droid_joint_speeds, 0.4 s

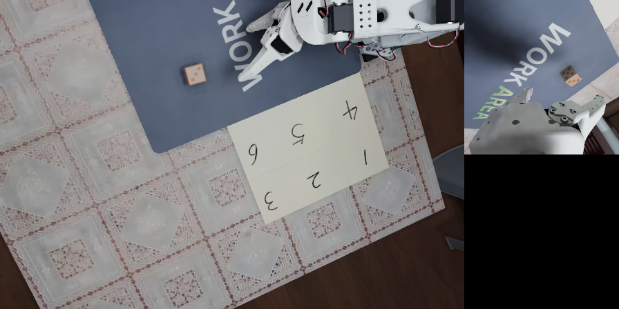R joints 17 -20 38 40 58, 222 -67 72, 48 -17 -86, 72 64 27, 81. Camera 416 -61 737, -15 21 -97, -90 38 22

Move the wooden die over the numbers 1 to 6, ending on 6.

[-0.09, 0.63, -0.62, 0.02, 0.60, 0.40]
